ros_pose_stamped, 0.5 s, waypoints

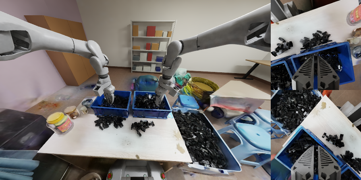R 492 -172 190, 3 3 -100, -64 77 0, 15. L 507 224 184, 4 -1 -100, 34 94 0, 13. Base. Camera 51 24 643, 81 -1 -59, 0 -100 1
right_pose: {position: {x: 0.4917, y: -0.1716, z: 0.1902}, orientation: {x: -0.340, y: 0.940, z: 0.007, w: 0.019}}
right_gripper: {position: 0.0152}
left_pose: {position: {x: 0.5072, y: 0.2236, z: 0.1844}, orientation: {x: 0.174, y: 0.985, z: -0.001, w: 0.019}}
left_gripper: {position: 0.0128}
base: {forward: 0.0000, left: 0.0000, turn_left: 0.000}

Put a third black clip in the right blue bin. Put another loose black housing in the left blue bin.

right_pose: {position: {x: 0.5128, y: -0.1734, z: 0.1706}, orientation: {x: -0.320, y: 0.947, z: 0.009, w: 0.027}}
right_gripper: {position: 0.0000}
left_pose: {position: {x: 0.5238, y: 0.2227, z: 0.1677}, orientation: {x: 0.172, y: 0.985, z: -0.002, w: 0.023}}
left_gripper: {position: 0.0000}
base: {forward: -0.0003, left: 0.0000, turn_left: 0.000}
